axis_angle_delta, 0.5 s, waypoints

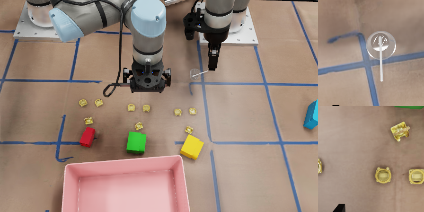R 415 27 102, -1 0 -100, 0 -100 0, 82. L 293 255 113, 3 15 -99, -98 18 0, 88. Camera 866 16 804, -49 6 -87, 2 100 6

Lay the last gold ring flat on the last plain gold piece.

right position: 0.0 0.0 0.3; rotation: 0.17 -0.99 0.00 0.5; gripper: 8.7
left position: 0.0 0.0 0.0; rotation: -0.08 -1.00 0.01 0.1; gripper: 8.8
